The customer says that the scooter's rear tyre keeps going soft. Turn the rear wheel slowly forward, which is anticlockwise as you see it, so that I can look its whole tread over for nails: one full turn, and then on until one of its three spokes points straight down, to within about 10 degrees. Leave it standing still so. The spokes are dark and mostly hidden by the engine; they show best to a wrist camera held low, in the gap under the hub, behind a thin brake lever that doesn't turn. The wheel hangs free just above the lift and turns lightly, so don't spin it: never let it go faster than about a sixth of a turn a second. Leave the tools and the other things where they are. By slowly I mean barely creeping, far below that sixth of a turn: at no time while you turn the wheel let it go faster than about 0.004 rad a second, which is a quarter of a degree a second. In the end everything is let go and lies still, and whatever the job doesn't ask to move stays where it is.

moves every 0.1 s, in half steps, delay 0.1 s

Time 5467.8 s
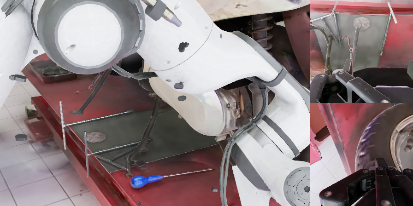C521 R581628454518549585479417552000e482520379 L410566561540589523449501586088e288522474

R521478490502508497500
R521478490502506494500
R521478490502508497500
R522478489502508497500
R522476489502508497500
R522476489502506494500
R522476489501506496500
R522476489502508497500
R522478489502506497500
R521478490502506494500
R521478490502506497500
R521478490502508497500
R521478490502506497500
R521478490502506494500
R521478490502506497500
R521478490502508497500
R521478490502506497500
R522478489502506494500
R521476490502506497500
R521478490502508497500
R522476489502506497500
R522476489502506494500
R522476489501506496500
R521478490502508497500
R521478490502506497500
R521478490502506494500
R521478490502506497500
R521478490502508497500
R521478490502508497500
R521478490502506494500
R521478490502506497500
R521478490502508497500
R521478490502506497500
R521478490502506494500
R521478490502506494500
R521478490502506494500
R521478490502506494500
R521478490502506494500
R521478490502506494500
R521478490502506494500
R521478490502506494500
R521478490502506494500
R521478490502506494500
R521478490502506494500
R521478490502506494500
R521478490502506494500
R521478490502506494500
R521478490502506497500
R521478490502508497500
R521478490502506497500
R521476490502506494500
R521476490502506497500
R521476490502508497500
R522476489502506497500
R522476489502506494500
R522476489503506495500
R521478490502508497500
R521478490502506497500
R521478490502506494500
R521478490501506496500
R521478490502508497500
R521478490501506496500
R521478490502506494500
R521478490501506496500
R521478490502508497500
R521478490502506497500
R521478490502506494500
R521478490501506496500
R521478490502508497500
R521478490502506497500
R521476490502506494500
R521476490501506496500
R521476490502508497500
R521476490502506497500
R521478490502506494500
R521478490502506497500
R521478490502508497500
R521476490502506497500
R521476490502506494500
R521476490501506496500
R521476490502508497500
R521476490502506497500
R521478490502506494500
R521478490502506494500
R521478490502508497500
R521476490502506494500
R521476490502506494500
R521476490502506494500
R521476490502508497500
R522476489502506494500
R522476489502506494500
R522476489502506494500
R522476489502508497500
R522476489503506495500
R522476489502506494500
R521476490502506494500
R521478490502506494500
R521478490502506494500
R521478490502506494500
R521478490502506494500
R521478490502506494500
R521478490502506494500
R521478490502506494500
R521478490502506494500
R521478490502506494500
R521478490502506494500
R521478490502506494500
R521478490502506494500
R521478490501506496500
R521478490502508497500
R521478490501506496500
R521478490502506494500
R521476490501506496500
R521476490502508497500
R521476490501506496500
R521478490502506494500
R521478490501506496500
R521478490502508497500
R521478490501506496500
R521478490502506494500
R521478490501506496500
R521476490502508497500
R521478490502506497500
R521478490502506494500
R521476490501506496500
R521476490502508497500
R521476490501506496500
R521478490502506494500
R521476490502506497500
R521478490502508497500
R521478490502506497500
R521478490502506494500
R521476490503506495500
R521476490502508497500
R521476490503506495500
R521476490502506494500
R521476490502506494500
R521476490502508497500
R521476490501506496500
R521476490502506494500
R521476490502506494500
R521478490502508497500
R521478490502506497500
R521478490502506494500
R521476490502506497500
R521476490502508497500
R521476490502506497500
R521476490502506494500
R521476490502506494500
R521476490502508497500
R521476490502506494500
R521476490502506494500
R521476490502506494500
R521476490502508497500
R521476490502506494500
R521476490502506494500
R521476490502506494500
R521476490502506494500
R521476490502506494500
R521476490502506494500
R521476490502506494500
R521476490502506494500
R521476490502506494500
R521476490502506494500
R521476490502506494500
R521476490502506494500
R521476490502506494500
R521476490502506494500
R521476490502506494500
R521476490502506494500
R521476490502508497500
R521476490502506494500
R521476490502506494500
R521476490502506494500
R521476490502508497500
R521476490502506494500
R522476489502506494500
R522476489502506494500
R522476489502508497500
R522476489502506494500
R521476490502506494500
R522476489502506494500
R522476489502508497500
R522476489502506494500
R522476489502506494500
R522476489502506494500
R522476489502508497500
R522476489502506494500
R522476489502506494500
R522476489502506494500
R522476489502508497500
R522476489502506494500
R522476489502506494500
R522476489502506494500
R522476489502508497500
R522476489502506494500
R522476489502506494500
R522476489502506494500
R522476489502508497500
R522476489503506495500
R522476489502506494500
R522476489502506494500
R521476490502508497500
R521476490502506494500
R521476490502506494500
R522476489502506494500
R522476489502508497500
R522476489502506494500
R522476489502506494500
R522476489502506494500
R522476489502508497500
R522476489502506494500
R522476489502506494500
R522476489502506494500
R522476489502508497500
R522476489502506494500
R522476489502506494500
R522476489502506494500
R522476489502506494500
R522476489502506494500
R522476489502506494500
R522476489502506494500
R522476489502506494500
R522476489502506494500
R521476490502506494500
R521476490502506494500
R522476489502506494500
R521476490502506494500
R521476490502506494500
R522476489502506494500
R521476490502506494500
R521476490502508497500
R522476489502506494500
R522476489502506494500
R522476489502506494500
R522476489502508497500
R522476489502506494500
R522476489502506494500
R522476489502506494500
R522476489502508497500
R522476489502506494500
R522476489502506494500
R522476489502506494500
R522476489502508497500
R522476489502506494500
R522476489502506494500
R522476489502506494500
R522476489502508497500
R522476489502506494500
R522476489502506494500
R522476489502506494500
R522476489502508497500
R522476489502506494500
R522476489502506494500
R522476489502506494500
R522476489502508497500
R522476489502506494500
R522476489502506494500
R522476489502506494500
R522476489502508497500
R522476489502506494500
R522476489502506494500
R522476489502506494500
R522474489502508497500
R522474489502506494500
R522476489502506494500
R522474489502506494500
R522476489502508497500
R522476489503506495500
R522476489502506494500
R522476489503506495500
R522476489502508497500
R521476490501506496500
R521476490502506494500
R521476490501506496500
R521476490502508497500
R521476490501506496500
R521476490502506494500
R521476490502506494500
R521476490502506494500
R521476490502506494500
R521476490502506494500
R521476490502506494500
R521476490502506494500
R521476490502506494500
R521476490502506494500
R521476490502506494500
R521476490502506494500
R521476490502506494500
R521476490502506494500
R521476490502506494500
R521476490502508497500
R521476490502508497500
R521476490502506497500
R521476490502506494500
R521476490502506494500
R521476490502508497500
R521476490502506494500
R521476490502506494500
R521476490502506494500
R521476490502508497500
R521476490502506494500
R521476490502506494500
R521476490502506494500
R521476490502508497500
R521476490502506494500
R521476490502506494500
R521476490502506494500
R521476490502508497500
R521476490502506494500
R521476490502506494500
R521476490502506494500
R521476490502508497500
R521476490502506494500
R522476489502506494500
R521476490502506494500
R521476490502508497500
R522476489502506494500
R522476489502506494500
R522476489502506494500
R522476489502508497500
R522476489502506494500
R522476489502506494500
R522476489502506494500
R522476489502508497500
R522476489502506494500
R522476489502506494500
R522476489502506494500
R522474489502508497500
R522476489502506494500
R522476489502506494500
R522474489502506494500
R522474489502508497500
R522474489502506494500
R522476489502506494500
R522476489502506494500
